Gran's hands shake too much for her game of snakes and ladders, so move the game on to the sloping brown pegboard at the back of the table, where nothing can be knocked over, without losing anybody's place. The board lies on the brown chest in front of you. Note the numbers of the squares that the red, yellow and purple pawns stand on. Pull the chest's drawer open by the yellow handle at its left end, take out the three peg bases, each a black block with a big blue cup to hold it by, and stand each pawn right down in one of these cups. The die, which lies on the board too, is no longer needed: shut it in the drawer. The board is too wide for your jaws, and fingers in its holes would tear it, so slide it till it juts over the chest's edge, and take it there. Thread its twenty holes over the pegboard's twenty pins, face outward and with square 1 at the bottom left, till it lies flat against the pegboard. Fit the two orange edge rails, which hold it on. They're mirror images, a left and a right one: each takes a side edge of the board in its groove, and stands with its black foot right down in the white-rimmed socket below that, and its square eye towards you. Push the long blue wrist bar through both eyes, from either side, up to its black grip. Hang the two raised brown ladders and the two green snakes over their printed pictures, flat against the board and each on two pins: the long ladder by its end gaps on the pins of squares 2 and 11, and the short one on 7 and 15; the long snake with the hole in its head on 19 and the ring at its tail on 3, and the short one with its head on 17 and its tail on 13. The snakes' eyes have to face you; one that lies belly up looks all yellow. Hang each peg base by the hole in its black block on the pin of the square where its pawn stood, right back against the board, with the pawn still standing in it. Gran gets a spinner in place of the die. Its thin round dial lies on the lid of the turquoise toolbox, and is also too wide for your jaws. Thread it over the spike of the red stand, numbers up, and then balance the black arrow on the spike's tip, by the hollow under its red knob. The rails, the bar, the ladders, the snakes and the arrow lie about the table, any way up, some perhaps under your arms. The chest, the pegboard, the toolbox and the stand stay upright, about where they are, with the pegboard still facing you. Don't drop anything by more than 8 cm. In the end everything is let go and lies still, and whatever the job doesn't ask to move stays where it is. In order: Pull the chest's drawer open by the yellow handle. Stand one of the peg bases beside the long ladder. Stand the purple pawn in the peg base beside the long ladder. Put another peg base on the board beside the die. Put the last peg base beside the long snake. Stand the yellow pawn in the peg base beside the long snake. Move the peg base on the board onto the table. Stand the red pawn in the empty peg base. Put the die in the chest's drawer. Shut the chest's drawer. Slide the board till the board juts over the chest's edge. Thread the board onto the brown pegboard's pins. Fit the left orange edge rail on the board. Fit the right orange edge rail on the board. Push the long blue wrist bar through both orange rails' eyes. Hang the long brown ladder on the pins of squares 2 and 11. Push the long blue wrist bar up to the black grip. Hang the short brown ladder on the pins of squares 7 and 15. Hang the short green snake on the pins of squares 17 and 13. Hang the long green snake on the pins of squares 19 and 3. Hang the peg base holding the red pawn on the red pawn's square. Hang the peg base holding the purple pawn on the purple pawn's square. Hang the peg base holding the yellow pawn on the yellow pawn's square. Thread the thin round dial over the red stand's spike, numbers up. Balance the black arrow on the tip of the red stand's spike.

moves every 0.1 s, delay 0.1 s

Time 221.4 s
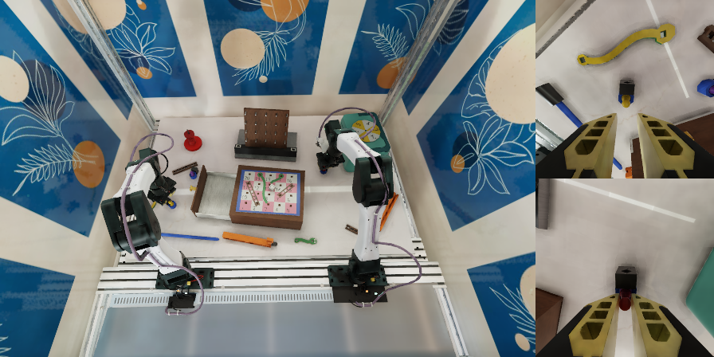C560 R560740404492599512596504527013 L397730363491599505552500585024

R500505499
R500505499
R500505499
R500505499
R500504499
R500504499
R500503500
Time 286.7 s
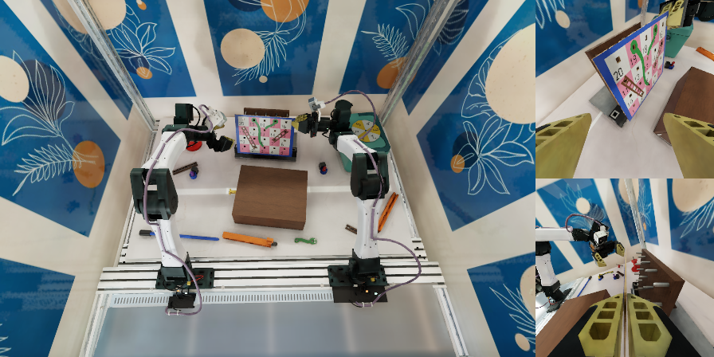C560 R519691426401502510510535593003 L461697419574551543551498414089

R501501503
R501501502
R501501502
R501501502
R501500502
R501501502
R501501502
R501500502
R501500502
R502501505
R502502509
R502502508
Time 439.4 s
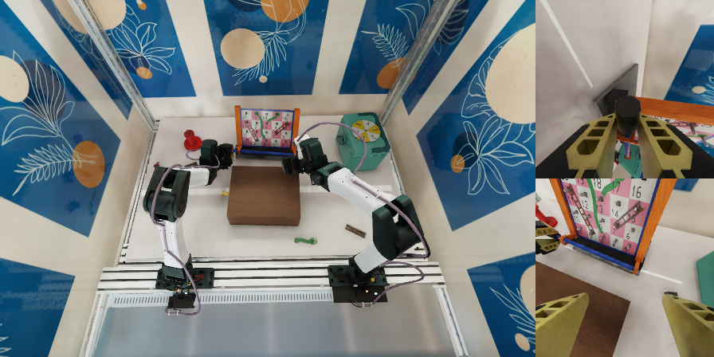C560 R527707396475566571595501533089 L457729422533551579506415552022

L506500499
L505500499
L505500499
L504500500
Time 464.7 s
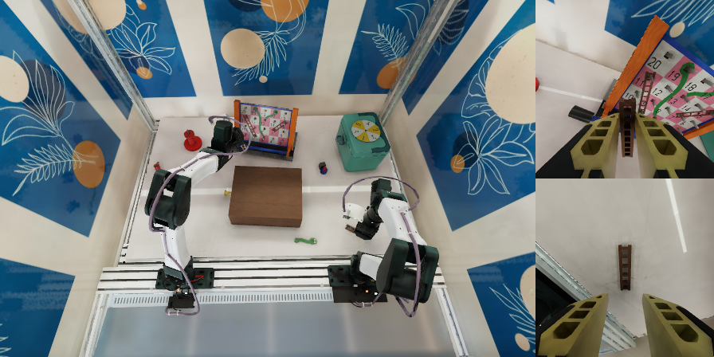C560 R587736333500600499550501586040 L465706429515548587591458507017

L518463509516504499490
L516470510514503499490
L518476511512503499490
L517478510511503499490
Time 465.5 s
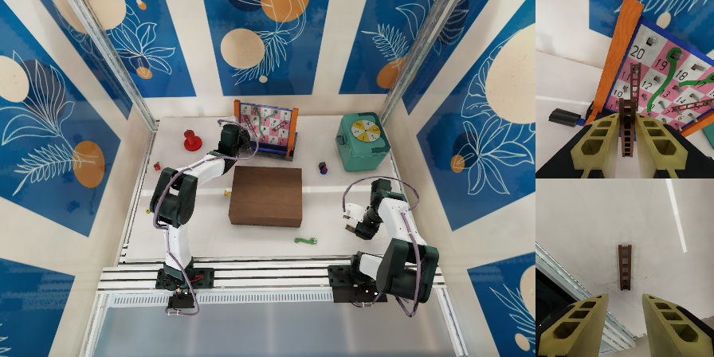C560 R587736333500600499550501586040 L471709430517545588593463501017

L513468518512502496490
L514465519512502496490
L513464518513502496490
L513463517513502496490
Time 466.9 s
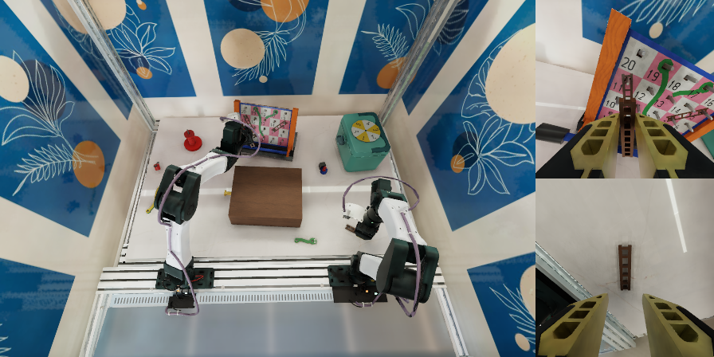C560 R587736333500600499550501586040 L473706434519540590592461498017

L502493501
L501493501
L501493501
L501493501
L501493501
L501493501
L501494501
L501495501
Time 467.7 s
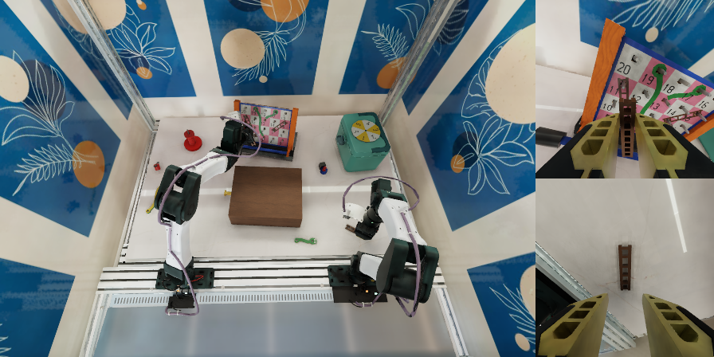C560 R587736333500600499550501586040 L474704435519537591592461496017

L501495501
L501496500
L501497500
L501497500
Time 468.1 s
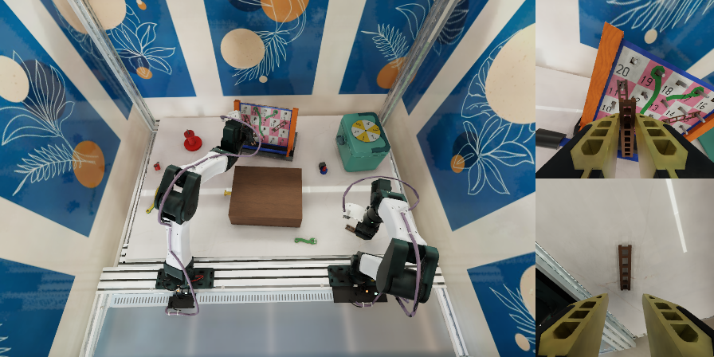C560 R587736333500600499550501586040 L474703435520537591592461496017

L501498500
L501497500
L501497500
L501498500
L501498500
L501498500
L501498500
L501498500
L501498500
L499499504501499499490
L497500507502499498490
L497501507
L496506508501498498490
L495510509
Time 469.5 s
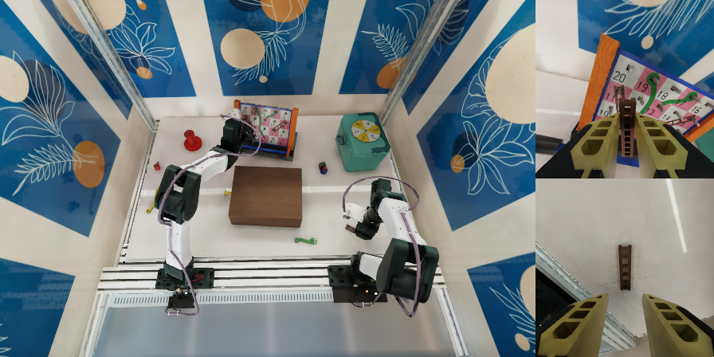C560 R587736333500600499550501586040 L475701436520534592591460495017

L495510509
L496509508
L495508508
L495509508
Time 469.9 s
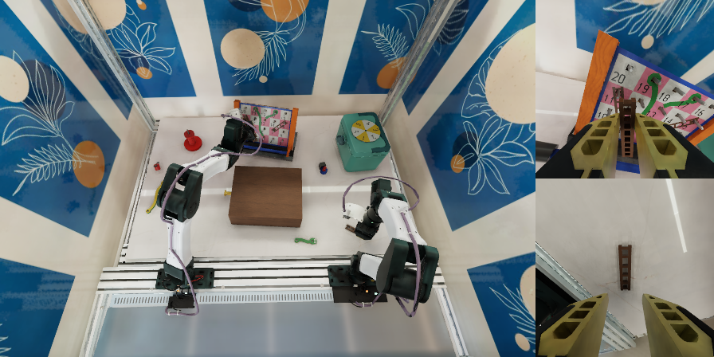C560 R587736333500600499550501586040 L476702438520533592591460495017

L495510508
L494511506
L494510505498498498490
L493509504
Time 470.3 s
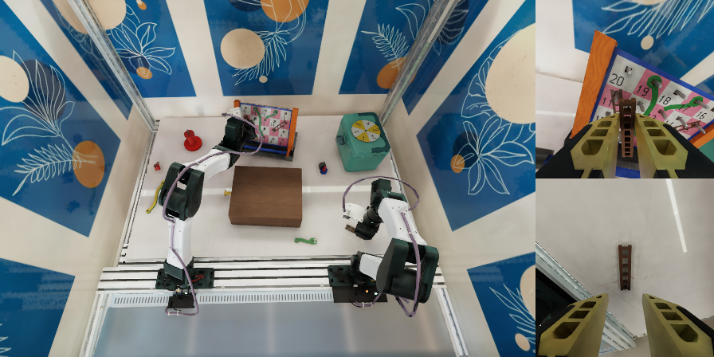C560 R587736333500600499550501586040 L476702439520533592591460494017

L493509503
L493509503
L493509503
L493509503
L493509503
L493509503
L494508502
L496505501
L499502500
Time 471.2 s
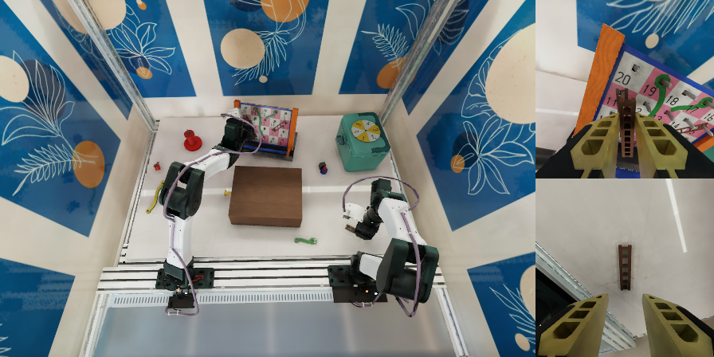C560 R587736333500600499550501586040 L475704440519534592591459496017

hold
hold
L499501501
L498502502
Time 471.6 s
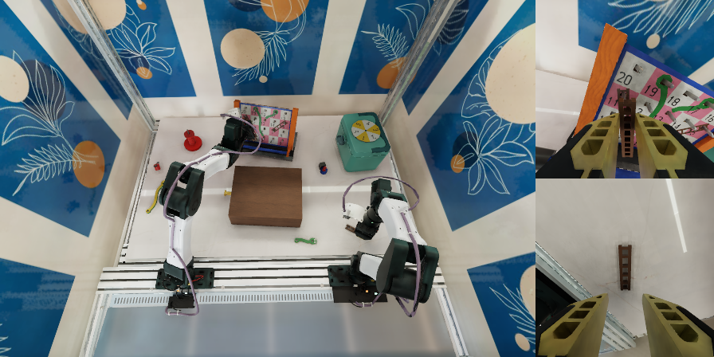C560 R587736333500600499550501586040 L474704440519534592591458497017

L498502503
L497501504
L498500504
L499499502
hold
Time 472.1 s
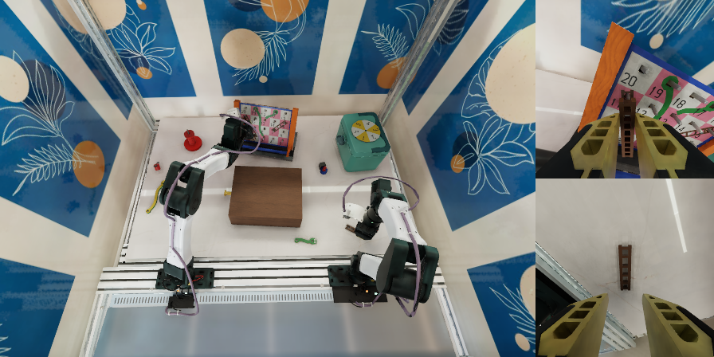C560 R587736333500600499550501586040 L473705441518534592591458498017

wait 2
L501499501
L502500502
L502500503
L502502503
L502502503
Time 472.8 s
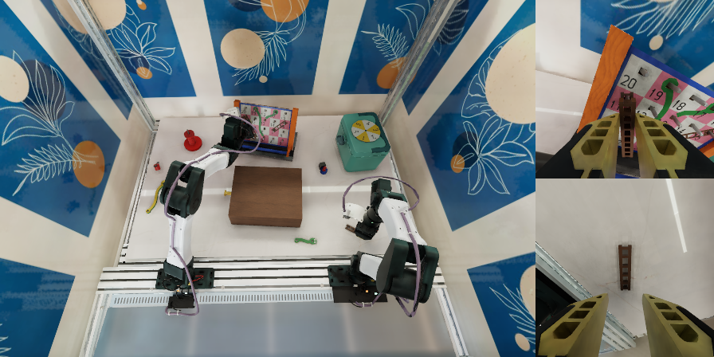C560 R587736333500600499550501586040 L473705442518534592591458498017

L502502503
L501501503
L501501502
hold
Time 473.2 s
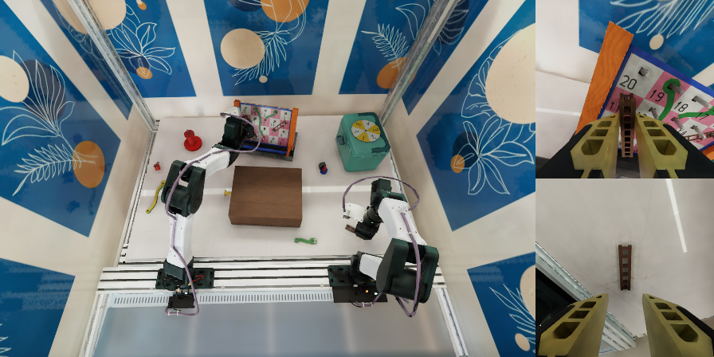C560 R587736333500600499550501586040 L474705443518534592591458497017

hold
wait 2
L501501503
L501502505
L501503506
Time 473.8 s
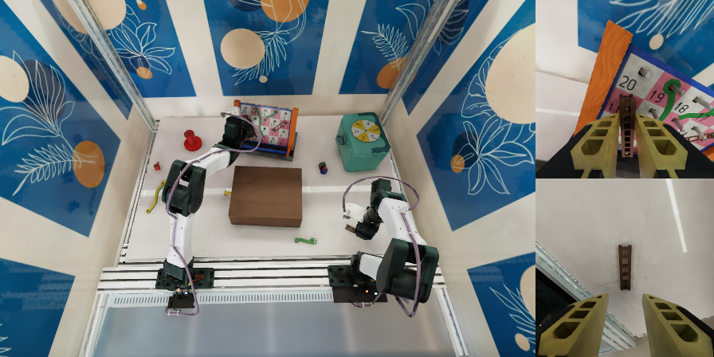C560 R587736333500600499550501586040 L474706444518533592591458497017

L501503505
L501503505
L501503505
L501502504
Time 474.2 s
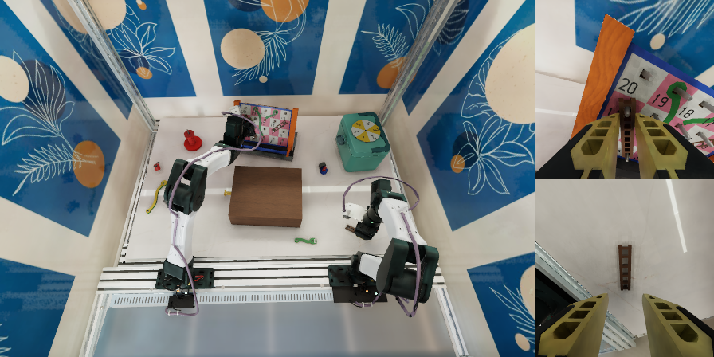C560 R587736333500600499550501586040 L474706446518533593591458497017

L500501501
hold
hold
hold
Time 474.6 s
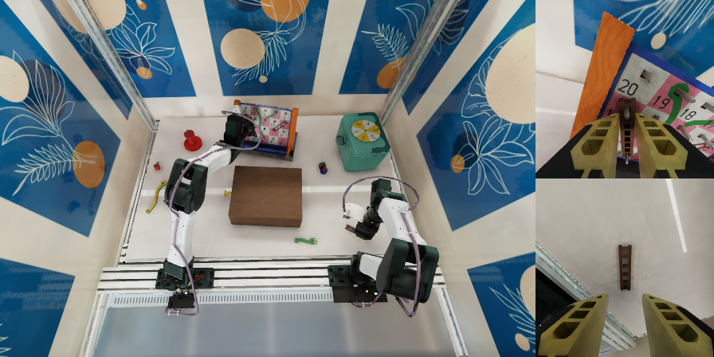C560 R587736333500600499550501586040 L474707446518534592591458497017

L500501501500500500514
L500501501500500500510
L500501501500500500508
L500502500
hold
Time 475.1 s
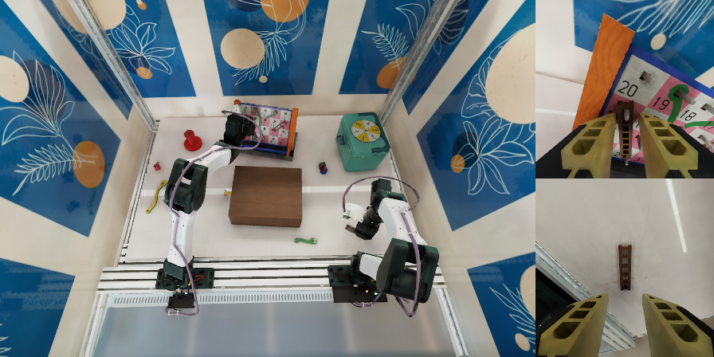C560 R587736333500600499550501586040 L474706447518534592591458497027

L500502500
L499501497
L499500495
L499500493
L498499490
L498499491
L498499491
L498499491
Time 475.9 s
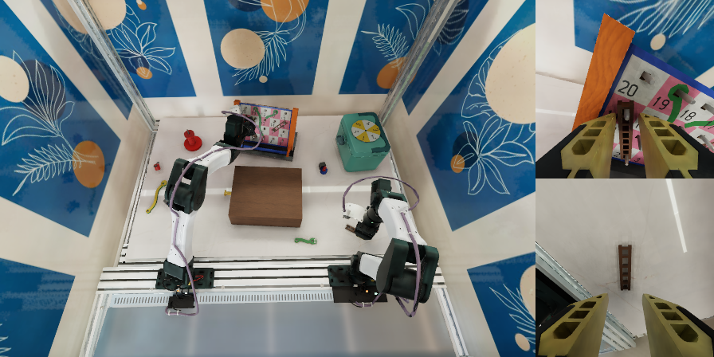C560 R587736333500600499550501586040 L474706447519533593591458497027

L498499491
L498499491
L498499491
L499495493
L500491495
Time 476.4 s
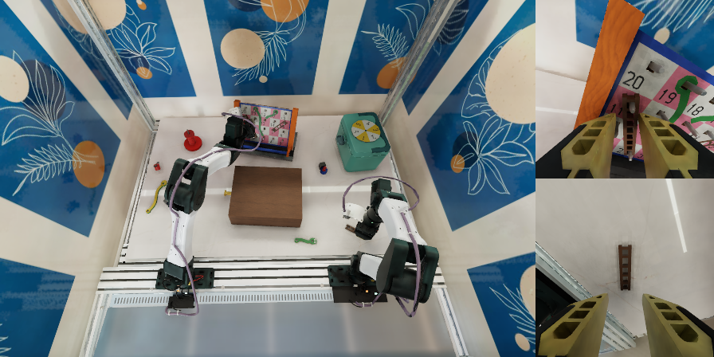C560 R587736333500600499550501586040 L474709445518535592591458498027

L501490497
L501490497
L501490497
L501490497
L501490498
L501488497
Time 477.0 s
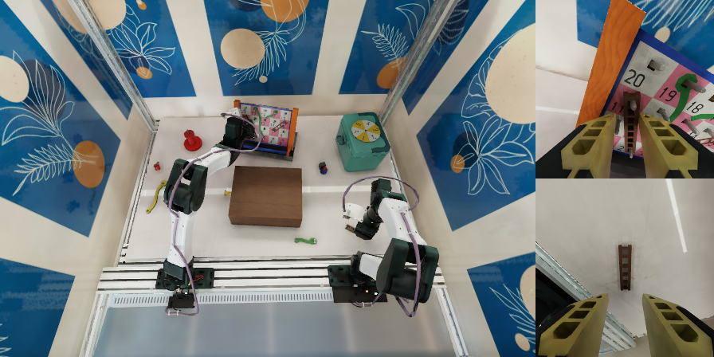C560 R587736333500600499550501586040 L474709445518535592591458498027

L501487497
L501489497
L502493497
L501498498
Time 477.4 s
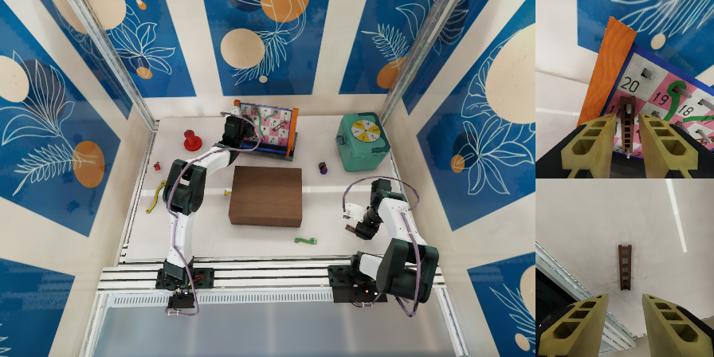C560 R587736333500600499550501586040 L474706445518533592591458497027

L501502499
L501502499
L501502499
L501502499
L501502499
L501502499
L501502499
L501502499
L501502499
L500498493
L499496487
L496488482
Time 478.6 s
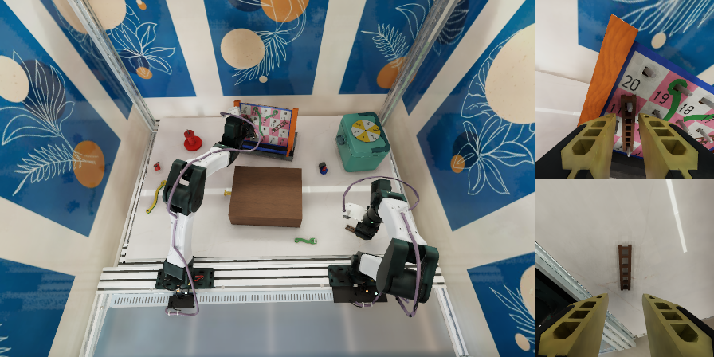C560 R587736333500600499550501586040 L473707444518535592591458498027

L496477481501500499500
L493468481500500495500
L490467481498499491500
L486478484493498486508
